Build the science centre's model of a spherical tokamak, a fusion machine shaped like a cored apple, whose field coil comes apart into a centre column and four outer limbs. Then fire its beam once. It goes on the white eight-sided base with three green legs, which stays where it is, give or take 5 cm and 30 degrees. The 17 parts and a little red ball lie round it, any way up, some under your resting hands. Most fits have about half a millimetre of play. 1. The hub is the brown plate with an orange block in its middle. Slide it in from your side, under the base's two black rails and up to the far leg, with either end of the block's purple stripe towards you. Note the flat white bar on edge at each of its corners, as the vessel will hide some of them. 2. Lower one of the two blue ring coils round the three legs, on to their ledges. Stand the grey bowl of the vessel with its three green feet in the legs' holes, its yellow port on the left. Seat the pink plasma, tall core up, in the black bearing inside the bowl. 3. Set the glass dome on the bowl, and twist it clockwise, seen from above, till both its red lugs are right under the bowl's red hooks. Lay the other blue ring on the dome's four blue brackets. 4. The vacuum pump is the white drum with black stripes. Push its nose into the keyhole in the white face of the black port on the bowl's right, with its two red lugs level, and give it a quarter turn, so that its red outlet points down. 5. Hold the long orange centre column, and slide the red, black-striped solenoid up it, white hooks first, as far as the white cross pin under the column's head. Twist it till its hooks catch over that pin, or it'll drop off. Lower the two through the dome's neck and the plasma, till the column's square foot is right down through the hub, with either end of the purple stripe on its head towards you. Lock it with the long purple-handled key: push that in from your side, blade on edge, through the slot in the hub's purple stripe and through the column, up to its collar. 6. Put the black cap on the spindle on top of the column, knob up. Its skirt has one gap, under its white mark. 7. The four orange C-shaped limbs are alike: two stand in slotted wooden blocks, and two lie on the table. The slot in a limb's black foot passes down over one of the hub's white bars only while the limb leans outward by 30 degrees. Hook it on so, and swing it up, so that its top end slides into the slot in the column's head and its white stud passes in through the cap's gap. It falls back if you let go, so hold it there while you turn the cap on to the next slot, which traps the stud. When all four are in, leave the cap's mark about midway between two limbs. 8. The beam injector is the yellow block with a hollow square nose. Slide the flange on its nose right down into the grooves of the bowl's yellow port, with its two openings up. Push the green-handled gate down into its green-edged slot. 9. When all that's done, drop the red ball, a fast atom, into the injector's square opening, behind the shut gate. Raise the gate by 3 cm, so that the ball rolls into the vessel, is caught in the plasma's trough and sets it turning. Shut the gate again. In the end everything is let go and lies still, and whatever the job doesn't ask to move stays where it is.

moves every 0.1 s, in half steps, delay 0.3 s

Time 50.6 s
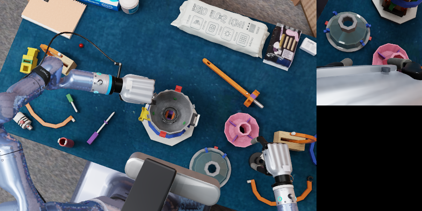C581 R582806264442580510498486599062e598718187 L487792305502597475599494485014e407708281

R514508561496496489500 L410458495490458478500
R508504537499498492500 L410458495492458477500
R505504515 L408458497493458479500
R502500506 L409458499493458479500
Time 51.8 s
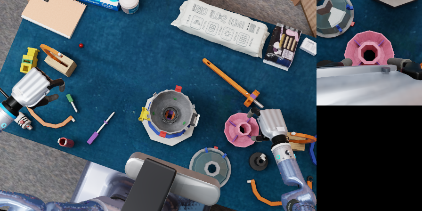C581 R584813285451587493487500599062e593720206 L426769305562578492558461571014e371698245

L449480498497478491500
L468488500498486494500
L487492500499494496500
L496496499
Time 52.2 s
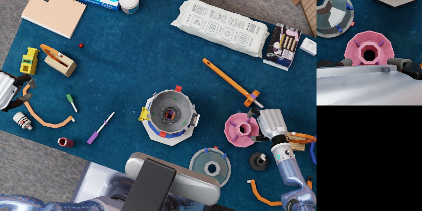C581 R584813285451587493487500599062e593720206 L409763305571570506533459585014e370694238

hold
hold
hold
R491512499
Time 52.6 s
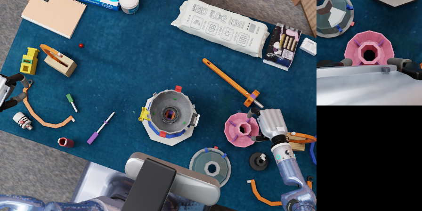C581 R584813285451587493487500599062e593721206 L406762305572569508528460587014e370693237

R487522498
R486522496
R490518497
R496510499
R496510499
R497510499
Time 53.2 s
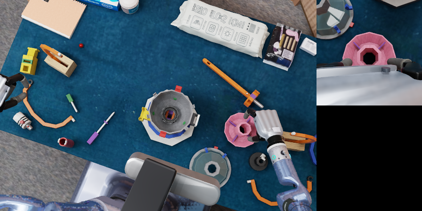C581 R581817285451587493486500599062e593723207 L406762305572568508528459587014e370693237

R494514496
R495512498
R496510499
R500504500
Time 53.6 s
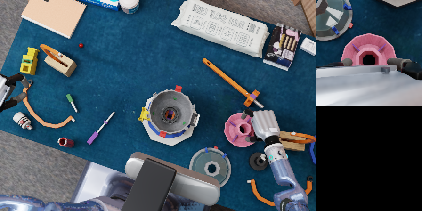C581 R580819285451587493486500599062e593725207 L406762305572569508528459587014e370693237

hold
hold
hold
R502500499501500502460
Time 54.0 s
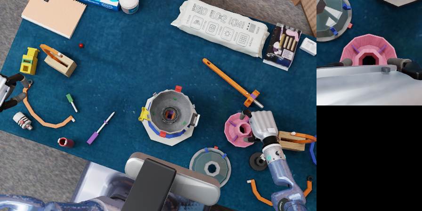C581 R579821285451587493486500599062e593727207 L406762305572569508528459587014e370693237

R502500499501500502460
R499500498500500500460
R499500498500500500460
R497500499498500501460
R500494500
